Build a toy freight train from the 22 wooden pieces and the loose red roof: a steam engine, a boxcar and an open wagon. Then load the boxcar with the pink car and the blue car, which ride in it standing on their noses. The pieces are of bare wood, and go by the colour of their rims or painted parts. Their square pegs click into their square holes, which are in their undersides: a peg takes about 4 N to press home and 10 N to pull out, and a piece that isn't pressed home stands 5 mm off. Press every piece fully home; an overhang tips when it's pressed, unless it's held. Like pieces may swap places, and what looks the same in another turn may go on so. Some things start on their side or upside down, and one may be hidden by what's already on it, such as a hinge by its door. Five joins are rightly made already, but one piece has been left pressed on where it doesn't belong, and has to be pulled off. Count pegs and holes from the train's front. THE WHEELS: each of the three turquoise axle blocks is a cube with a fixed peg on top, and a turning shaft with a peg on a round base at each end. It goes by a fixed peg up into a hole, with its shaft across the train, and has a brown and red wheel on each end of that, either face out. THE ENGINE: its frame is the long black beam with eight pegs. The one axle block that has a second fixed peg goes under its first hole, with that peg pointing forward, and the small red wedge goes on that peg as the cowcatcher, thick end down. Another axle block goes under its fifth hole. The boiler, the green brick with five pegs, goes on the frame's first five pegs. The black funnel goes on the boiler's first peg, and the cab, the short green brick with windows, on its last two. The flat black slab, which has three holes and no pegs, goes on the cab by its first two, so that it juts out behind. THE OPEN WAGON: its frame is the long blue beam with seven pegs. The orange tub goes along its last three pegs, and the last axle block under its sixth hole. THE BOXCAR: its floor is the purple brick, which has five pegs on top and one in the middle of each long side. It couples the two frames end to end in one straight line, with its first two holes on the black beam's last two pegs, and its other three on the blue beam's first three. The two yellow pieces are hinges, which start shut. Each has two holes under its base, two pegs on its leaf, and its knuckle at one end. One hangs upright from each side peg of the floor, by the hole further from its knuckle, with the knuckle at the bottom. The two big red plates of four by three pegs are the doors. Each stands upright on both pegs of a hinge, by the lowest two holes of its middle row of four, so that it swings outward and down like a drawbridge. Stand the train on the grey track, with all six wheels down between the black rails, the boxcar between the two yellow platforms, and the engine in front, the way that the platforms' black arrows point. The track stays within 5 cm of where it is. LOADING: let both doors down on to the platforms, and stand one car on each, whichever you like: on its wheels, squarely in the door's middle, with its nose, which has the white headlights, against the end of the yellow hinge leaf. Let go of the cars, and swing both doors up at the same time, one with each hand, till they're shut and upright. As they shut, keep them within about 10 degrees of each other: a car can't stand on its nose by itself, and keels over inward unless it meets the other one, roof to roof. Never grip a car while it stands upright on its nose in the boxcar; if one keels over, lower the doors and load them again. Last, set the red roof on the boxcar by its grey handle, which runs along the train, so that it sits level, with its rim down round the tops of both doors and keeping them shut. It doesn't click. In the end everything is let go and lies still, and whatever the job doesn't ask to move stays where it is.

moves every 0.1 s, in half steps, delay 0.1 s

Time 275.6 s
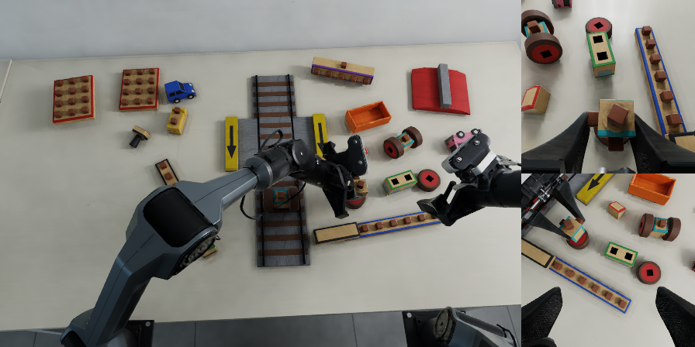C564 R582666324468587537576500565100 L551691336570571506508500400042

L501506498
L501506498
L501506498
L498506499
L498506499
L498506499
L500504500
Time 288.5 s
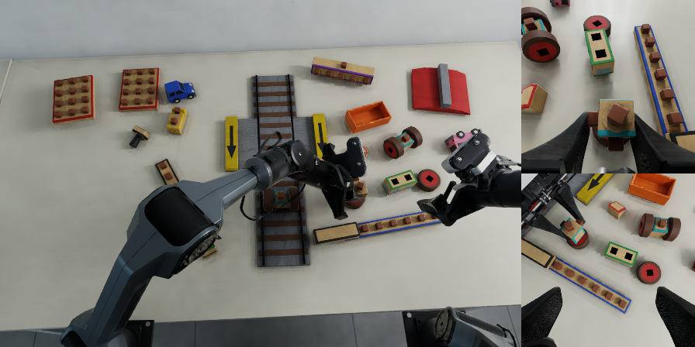C564 R582666324468587537576500565100 L551692335571570505507500400042

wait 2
L500502500
L500504500499500502490
L500506500
L500504500
L500504500
L500506500
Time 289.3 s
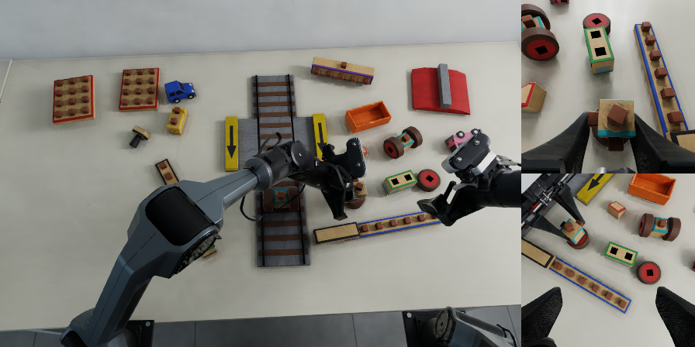C564 R582666324468587537576500565100 L551693335571571505507500400042

L500508500
L501510498
L499510497
L500510496
L495524497497500505490
L488538498496500507490
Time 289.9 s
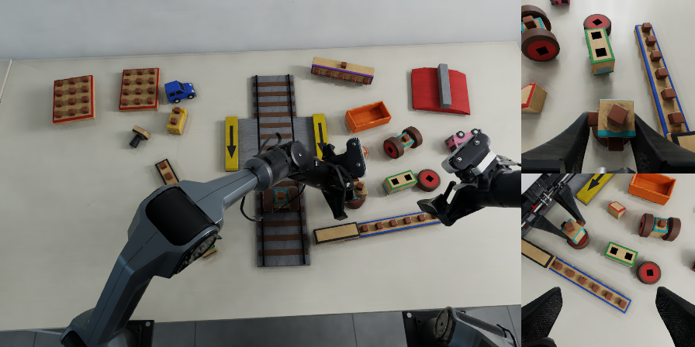C564 R582666324468587537576500565100 L551693335571570505507500400042

L482560491494502511490
L474582484492504516490
L466602478490504520490
L460622473487504525490
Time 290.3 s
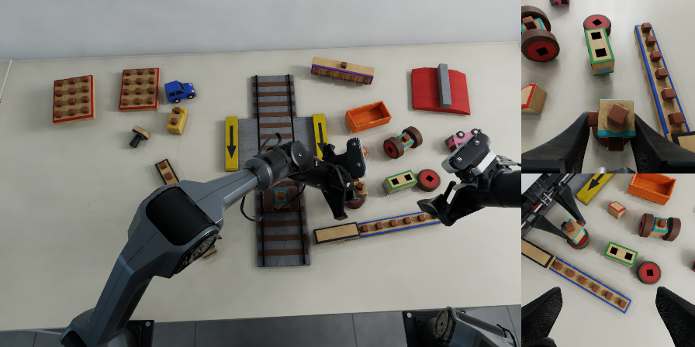C564 R582666324468587537576500565100 L551693335571570505507500400042

L460620473488504523490
L462616474486504522490
L462614474488504523490
L462614474488504523490
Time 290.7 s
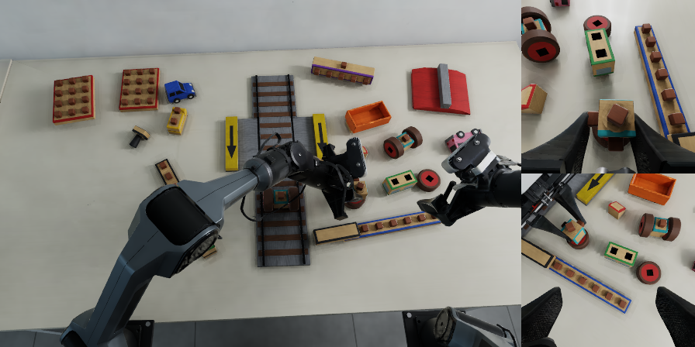C564 R582666324468587537576500565100 L551693336572570505507500400042

L475570487493502514490
L491526500497500505490
L493516501498498504490
L495508502498498504490
L493508501
L493506501
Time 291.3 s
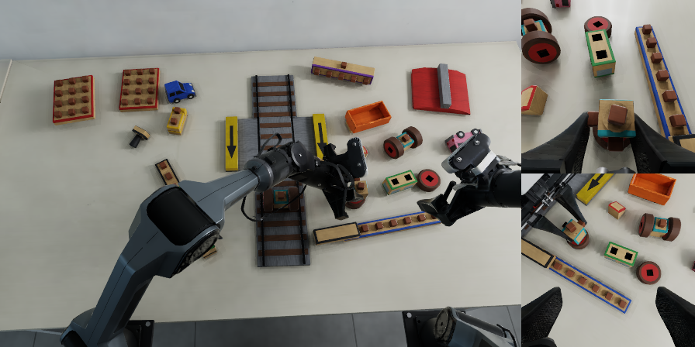C564 R582666324468587537576500565100 L552693336572570506508500400042

L493508501
L494508499
L494508499
L494508499
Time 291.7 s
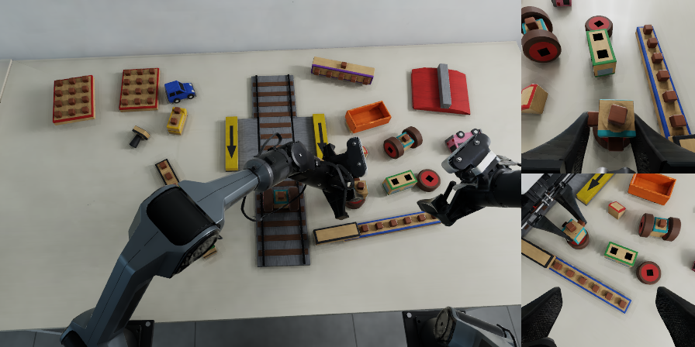C564 R582666324468587537576500565100 L551693336571570506508500400042

L493508501
L493508501
L496508500
L496508500
L496508500
L496508500
L496508500
L496508500
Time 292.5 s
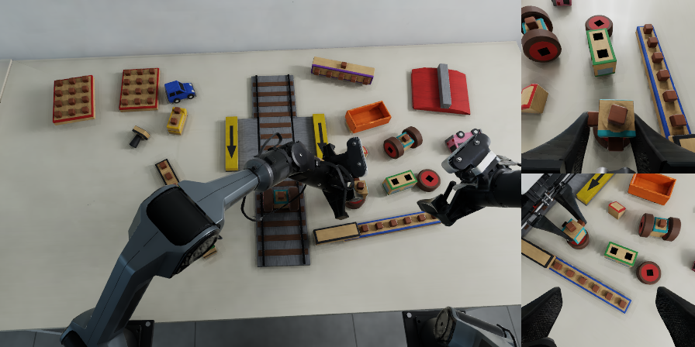C564 R582666324468587537576500565100 L551693336571570506508500400042

L496506498
L496506498
L496506498
L497506496
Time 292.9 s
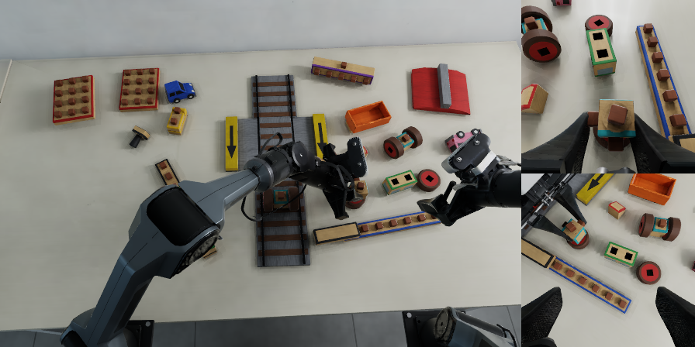C564 R582666324468587537576500565100 L551693336571570506508500400042

L498486499
L497464501
L493450510
L492436520
L497446519
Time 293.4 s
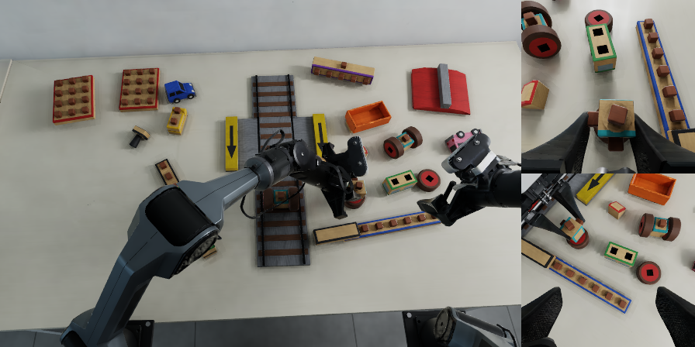C564 R582666324468587537576500565100 L549690337568573505507500400042

L501462512501498494490
L506480501501498494490
L509488496501500494490
L510492494501500494490
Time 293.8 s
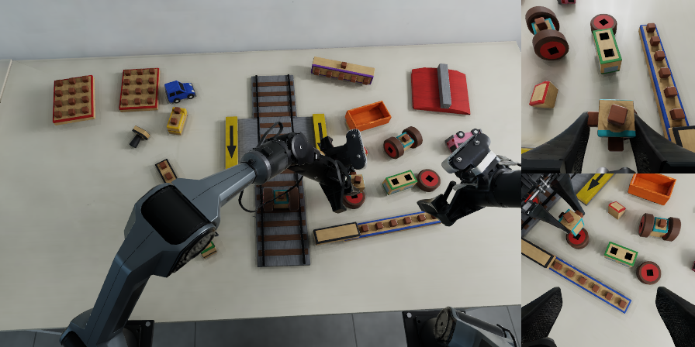C564 R582666324468587537576500565100 L549690337568573505508499400042

L511492497501500494490
L512490499501498494490
L512488499501498494490
L512486499501498494490
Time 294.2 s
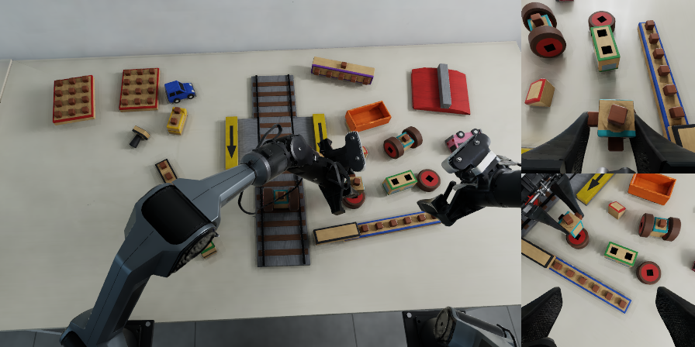C564 R582666324468587537576500565100 L549691337568573505508499400042

L511484501503500495490
L509484500503500495490
L509484500501498494490
L511484501501498494490
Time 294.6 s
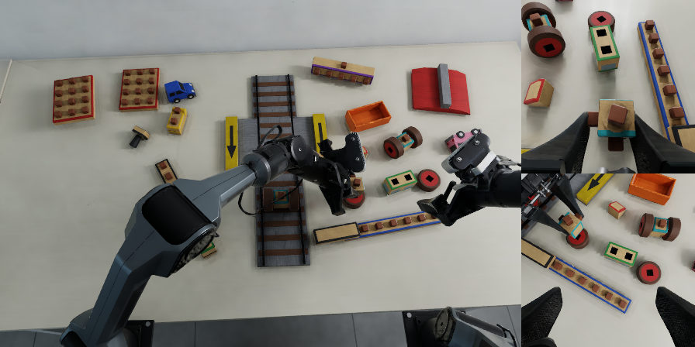C564 R582666324468587537576500565100 L549691337568573505508499400042

L511482501501498494490
L511482501503500495490
L511482501503498495490
L511482501501498494490
L510482503501498494490
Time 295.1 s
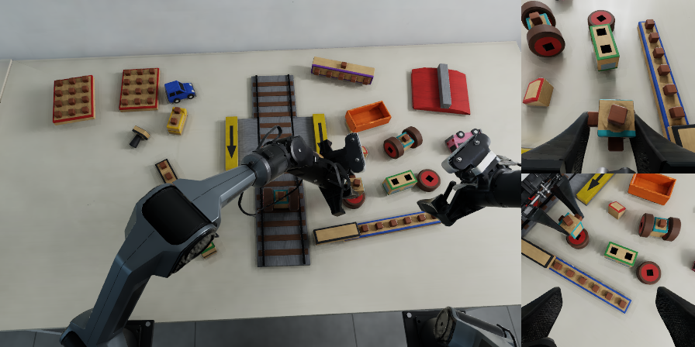C564 R582666324468587537576500565100 L549691337568573505508499400042

L510482503501500494490
L510482503501500494490
L510482503501500494490
L511480501501498494490
L511480501501498494490
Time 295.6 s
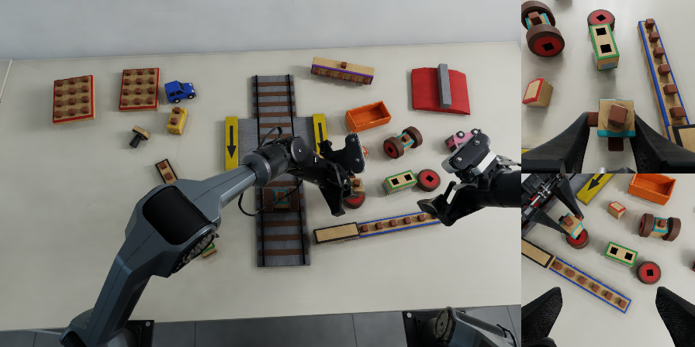C564 R582666324468587537576500565100 L549691337568573505508499400042

L508482502
L508482502
L508482502
L508482502
L508482502
L508482502
L508484502
L506484501
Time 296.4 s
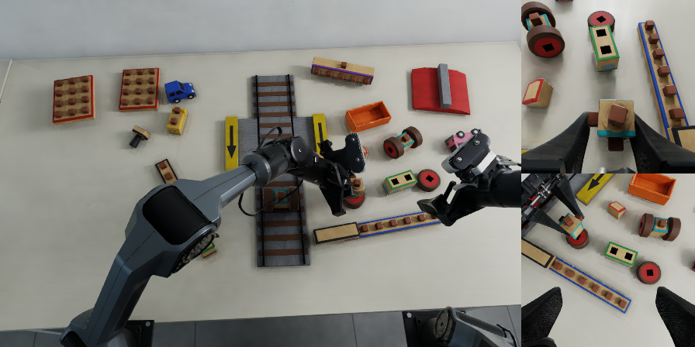C564 R582666324468587537576500565100 L549691337569572505508499400042

L506484501
L505486503
L504486500
L504486500
L504486500
L504486500
L504486500
L504486500
L504488502
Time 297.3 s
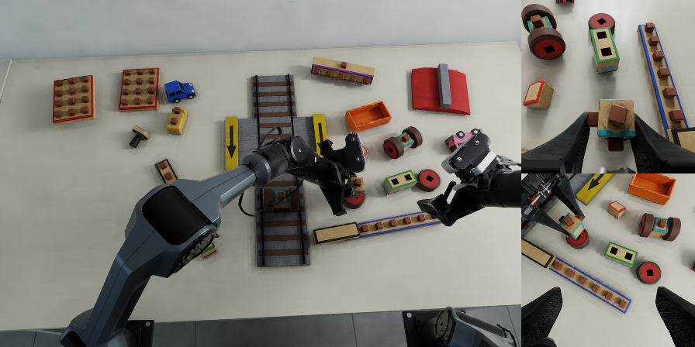C564 R582666324468587537576500565100 L550691337569572505508499400042

L504490502
L504490502
L504490502
L504490502
L504490502
L504490502
L504490502
L502492501
L502494501
L502496501
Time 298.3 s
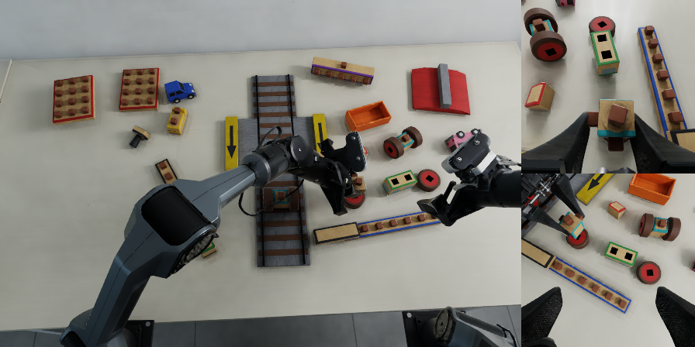C564 R582666324468587537576500565100 L550690337570571506509500400042

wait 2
L501504498
L502510496
L503514495
L501518494
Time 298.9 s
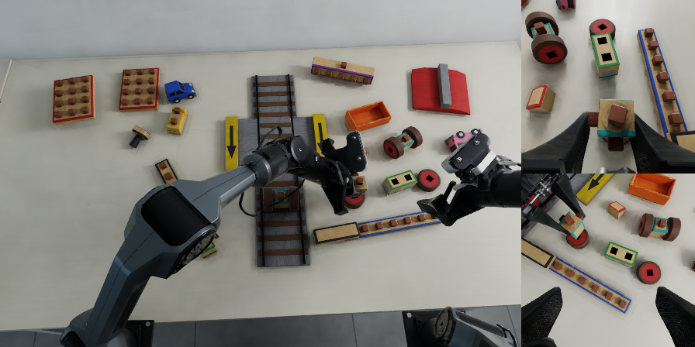C564 R582666324468587537576500565100 L551689337571571506509500400042

L499520493
L497520492
L497520494
L497520494
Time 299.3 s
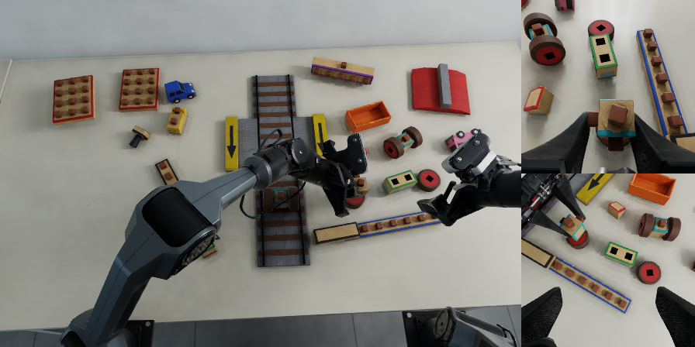C564 R582666324468587537576500565100 L551690336571570507508501400042

L497518494
L496518495
L496516495
L497516496
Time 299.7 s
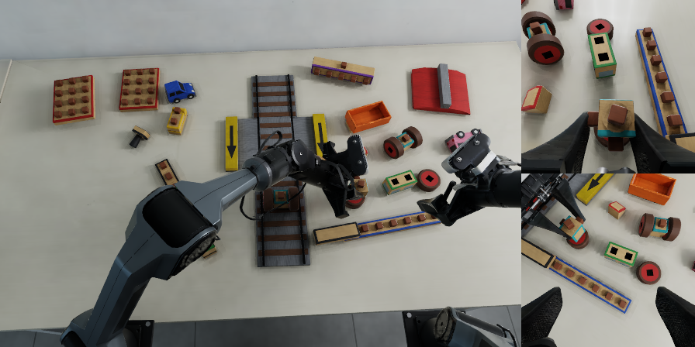C564 R582666324468587537576500565100 L551691336571570507508501400042

L497516496
L497516496
L495516497
L495516497
L496514498
L496512498
L496512498
L496512498
L496512498
L496512498
L496512498
L496512498
L496510498
L498506499
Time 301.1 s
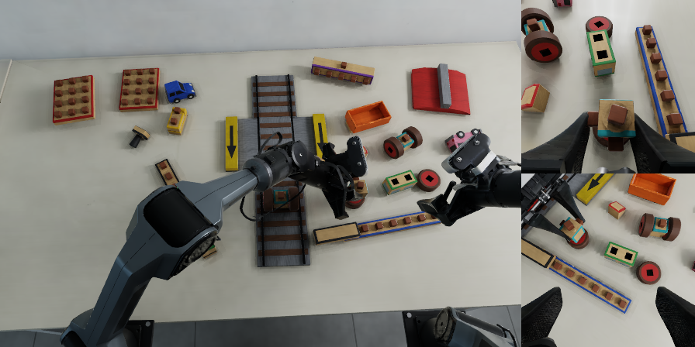C564 R582666324468587537576500565100 L551692335570571506508500400042

hold
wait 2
L499502502
L499504502
L499504502
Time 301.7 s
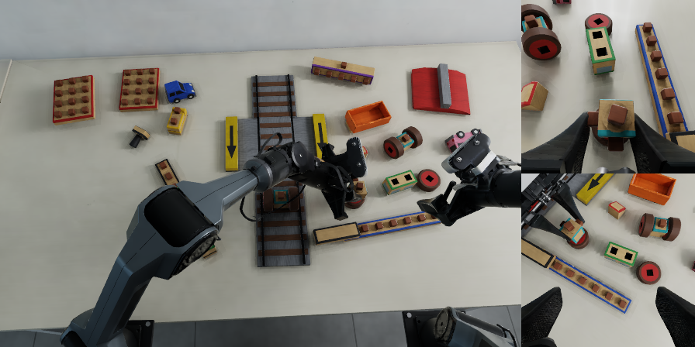C564 R582666324468587537576500565100 L551693335570571506508500400042

L499504502
L500504500
L500506500
L499508497
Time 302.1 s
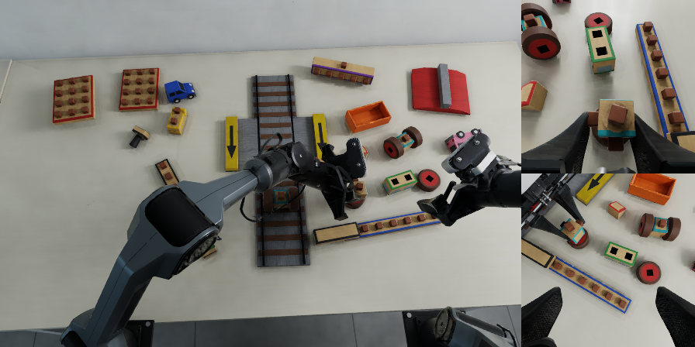C564 R582666324468587537576500565100 L551693335570571506509500400042

L499510497
L497510496
L498512495499502502490
L493526496497504505490
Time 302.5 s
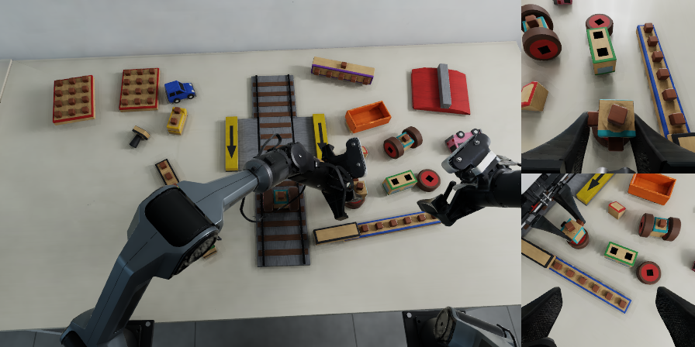C564 R582666324468587537576500565100 L551693336571570506509500400042

L488540498496504507490
L480560490494504511490
L473582482492506516490
L467602476490506520490
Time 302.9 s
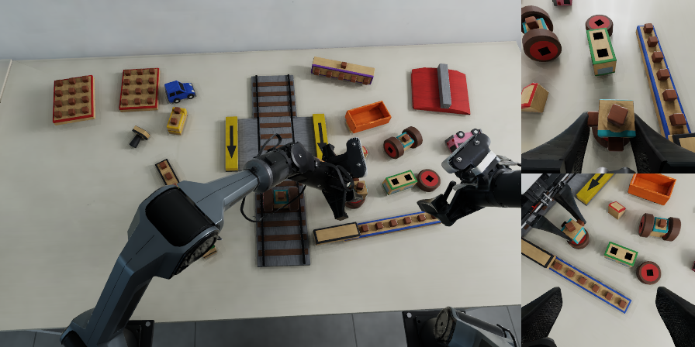C564 R582666324468587537576500565100 L551693336571570506508501400042

L459622470485506524490
L459620470485506524490
L459618470487508525490
L459616470488508523490
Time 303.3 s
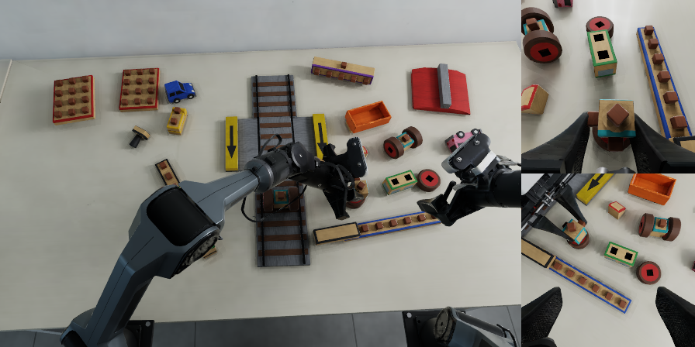C564 R582666324468587537576500565100 L552693336572569506509500400042

L457614471488506523490
L472570484493504514490
L488526496497502505490
L492516498498502504490
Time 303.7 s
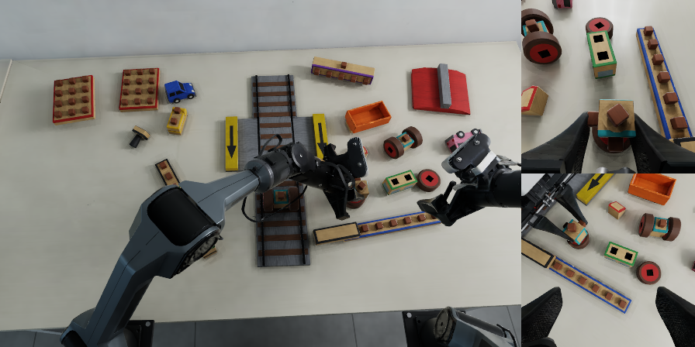C564 R582666324468587537576500565100 L552693336572569506508500400042

L492510498498502504490
L490508497
L489508499
L489508499
L491508500
L491508500
L491508500
L491508500
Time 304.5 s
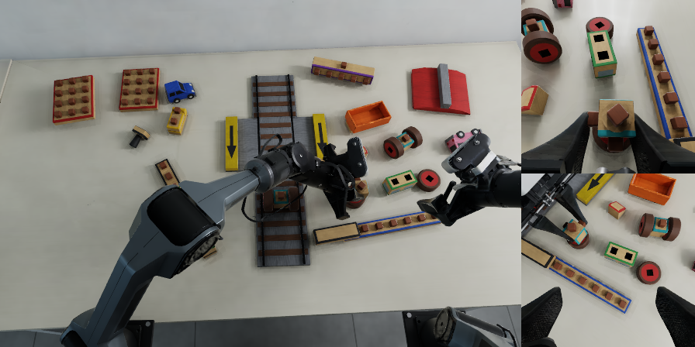C564 R582666324468587537576500565100 L552693336572569506509500400042

L491508500
L491508500
L491508500
L491508500
L491508500
L491508500
L491508500
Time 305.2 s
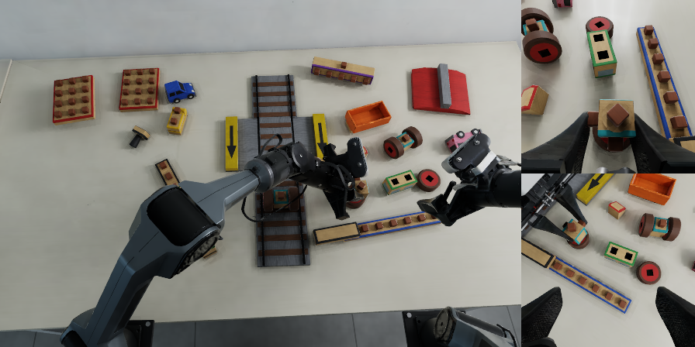C564 R582666324468587537576500565100 L552693336571570506508501400042

L494508499
L494508499
L496506500
L496506500
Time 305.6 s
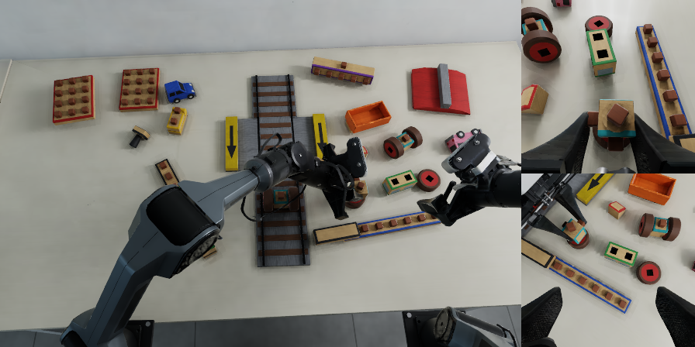C564 R582666324468587537576500565100 L551693336571570506508501400042

L496506500
L496508500
L496508500
L497506501
L498506499
L498506499
L498506499
L498506499
L498484499
L498464499
L494450508
L494438517
L503448515
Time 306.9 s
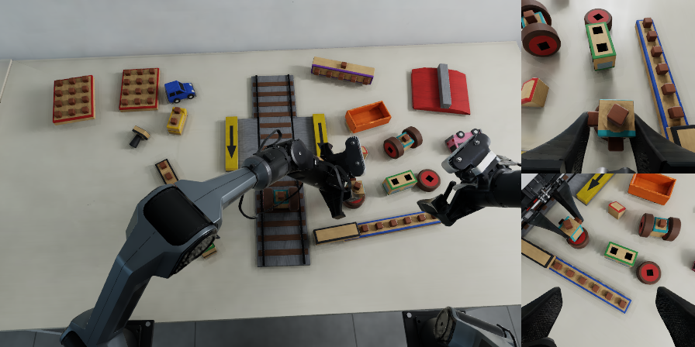C564 R582666324468587537576500565100 L549691336568573504507499400042

L510462507503500495490
L514480498503500495490
L516486495
L517492493501500494490
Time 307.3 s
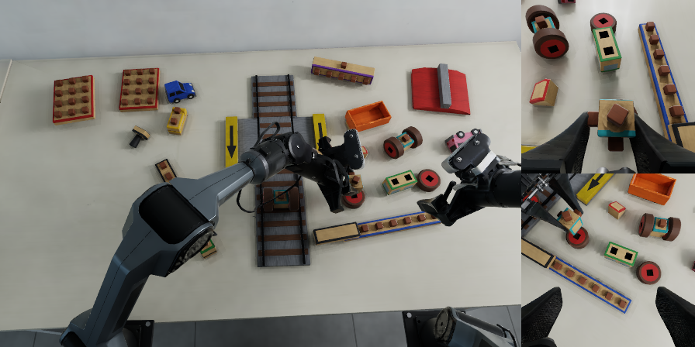C564 R582666324468587537576500565100 L548690338568573505507500400042

L516496490
L515496492
L516492495
L517486498503500495490
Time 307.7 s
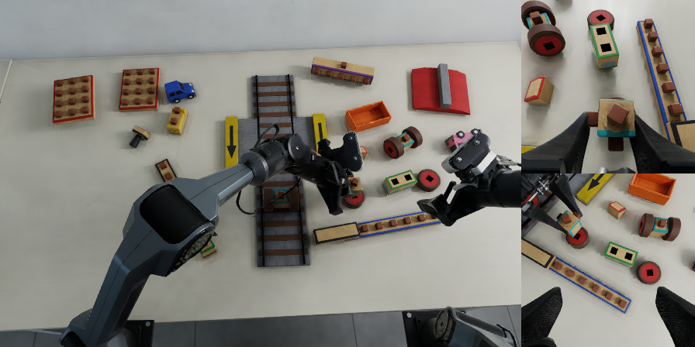C564 R582666324468587537576500565100 L548691337568573504507498400042

L516484499503498495490
L517484498503498495490
L516484499503498495490
L516484499503498495490
L516484499503500495490
L516484499503500495490
L516484499503498495490
L516484499503498495490
L516482499503498495490
L516482499503500495490
L516484499503500495490
L516482499503500495490
L516482499503500495490
L516482499503498495490
L516482499503500495490
L516482499503500495490
L516482499503500495490
L516482499503500495490
L516482499503500495490
L514484498503498495490
L511486501
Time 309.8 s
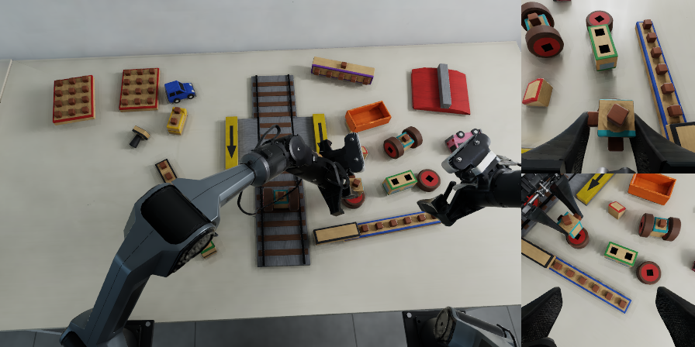C564 R582666324468587537576500565100 L549691336569573504506499400042

L508490502
L505490503
L504490502
L504490502
L504490502
L504492502
L504490502
L504490502
L504490502
L504490502
L504490502
L504492502
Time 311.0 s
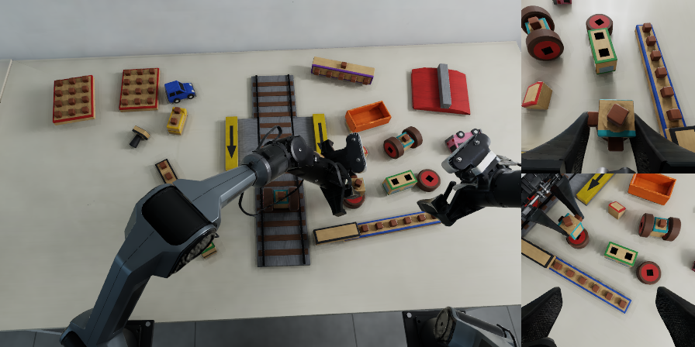C564 R582666324468587537576500565100 L550690336569572504507499400042

L502492501
L502494501
L502494501
L500496500
L500496500
L500496500
L500496500
L500496500
hold
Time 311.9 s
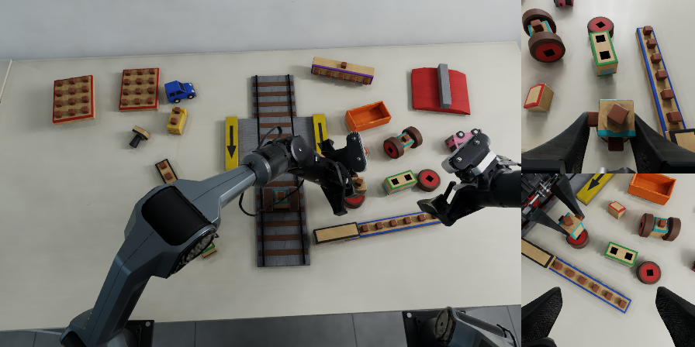C564 R582666324468587537576500565100 L550690337570571505508499400042

hold
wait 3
L501506498
L499514497
L500518496
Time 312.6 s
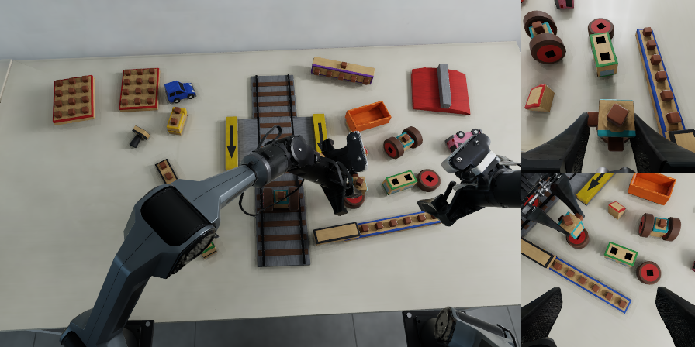C564 R582666324468587537576500565100 L550690337570571505508500400042

L500518496
L500516496
L500516496
L499516497
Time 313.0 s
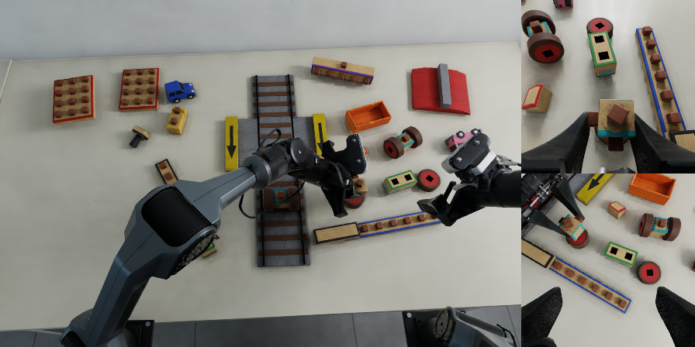C564 R582666324468587537576500565100 L550690336570571506508500400042

L499516497
L499516497
L499516497
L499516497
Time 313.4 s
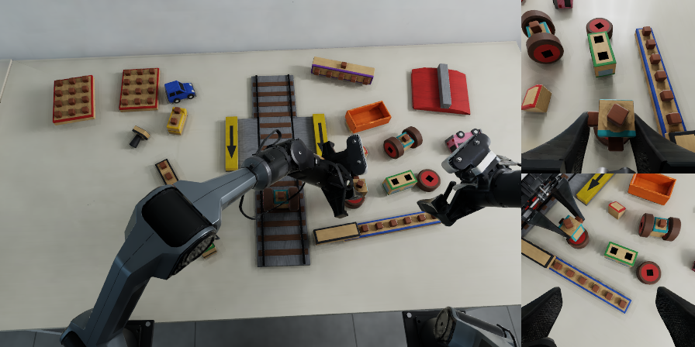C564 R582666324468587537576500565100 L551691336571571506508500400042

L497516496
L496516498
L496516498
L498514499
L498514499
L498514499
L498514499
L498514499
L498514499
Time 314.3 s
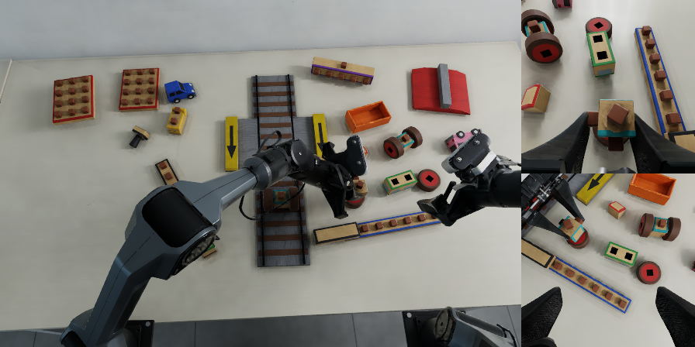C564 R582666324468587537576500565100 L550691336571571506508500400042

L498512499
L498506499
hold
hold
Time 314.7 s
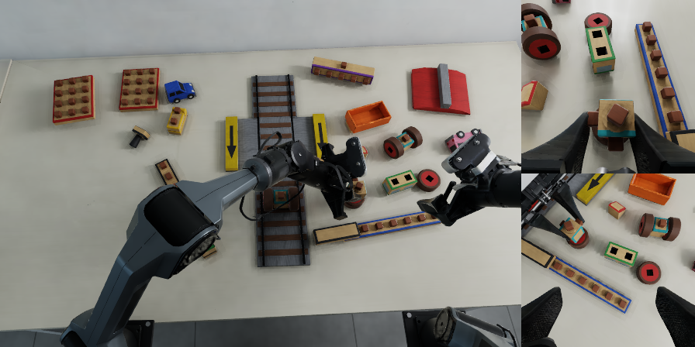C564 R582666324468587537576500565100 L550693335570571505508500400042

hold
L500502500
hold
L500502500
L500504500
L500506500
L501508498
L501508498
L499510497
L500510496
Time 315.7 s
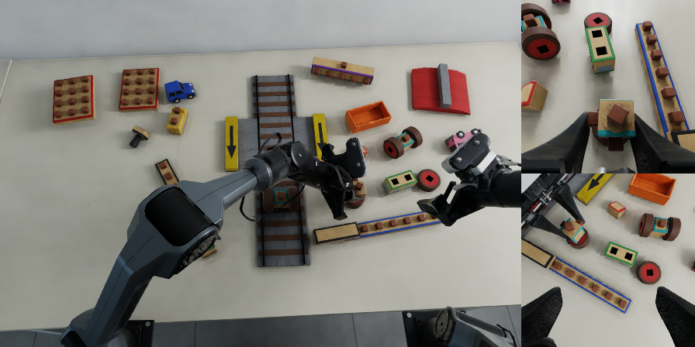C564 R582666324468587537576500565100 L551693335570571506508500400042

L498510495
L493524496498502504490
L489538499496502507490
L482560491493502510490
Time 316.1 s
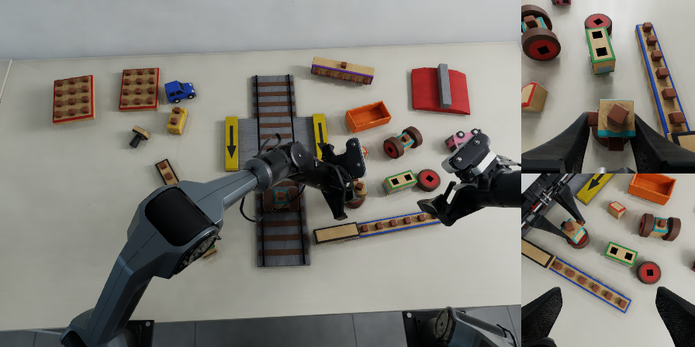C564 R582666324468587537576500565100 L551693336571570506508500400042

L474580484490504515490
L467602476488506519490
L459622470485506524490
L459618470487506525490
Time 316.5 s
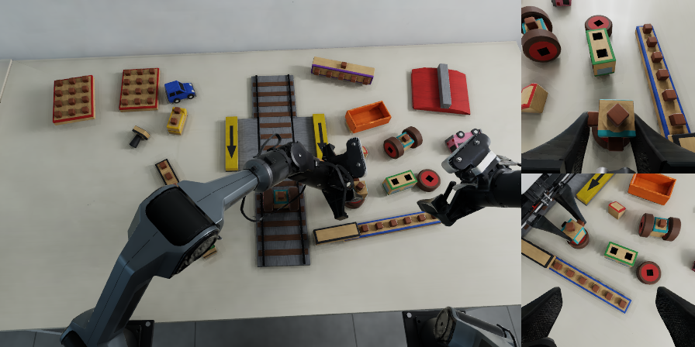C564 R582666324468587537576500565100 L551693336572570506508500400042

L459616470487506525490
L458616472487506525490
L457616474488506523490
L473572486493504514490
L489526499499502506490
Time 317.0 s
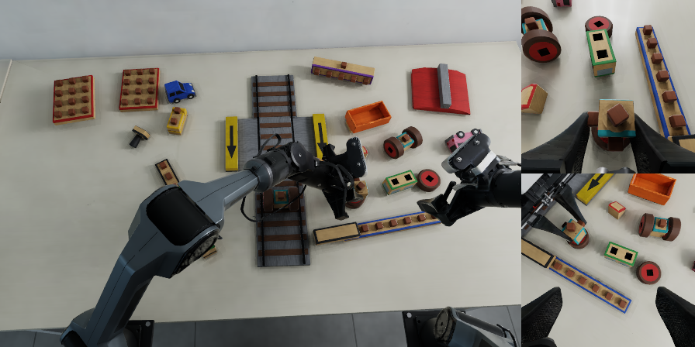C564 R582666324468587537576500565100 L552693336572569506508500400042

L491518500500500504490
L493508501500500504490
L493508501
L492506503
L493506501
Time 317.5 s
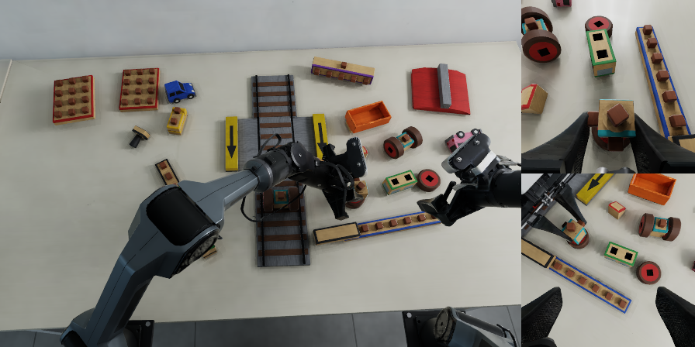C564 R582666324468587537576500565100 L551693336571570506508500400042

L493508501
L494508499
L494508499
L494508499
L493508501
L494506499
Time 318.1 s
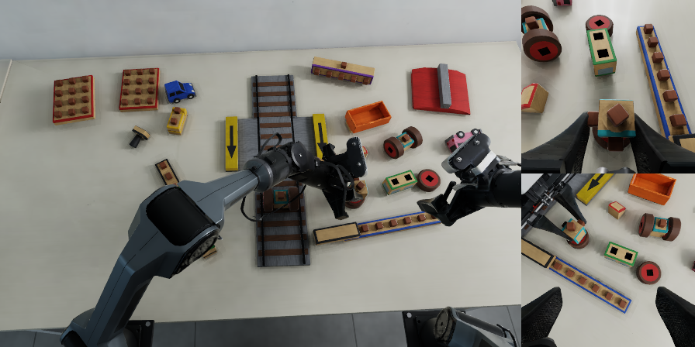C564 R582666324468587537576500565100 L551693336571570506508500400042

L496506498
L496506498
L496506498
L496506498
